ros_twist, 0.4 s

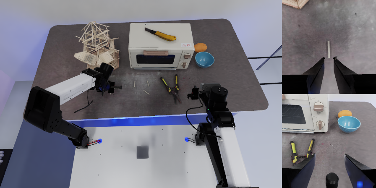R 230 -304 148, 88 0 -48, 0 -100 0, 55. L 280 182 61, 32 -4 -95, -14 -99 0, 17. Camera -176 5 847, 47 -1 -88, -3 -100 -1

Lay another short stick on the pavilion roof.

right_twist: {linear: {x: 0.000, y: 0.000, z: 0.000}, angular: {x: 0.00, y: 0.00, z: 0.00}}
right_gripper: {position: 0.056}
left_twist: {linear: {x: 0.031, y: -0.006, z: -0.084}, angular: {x: 0.01, y: -0.01, z: 0.04}}
left_gripper: {position: 0.018}
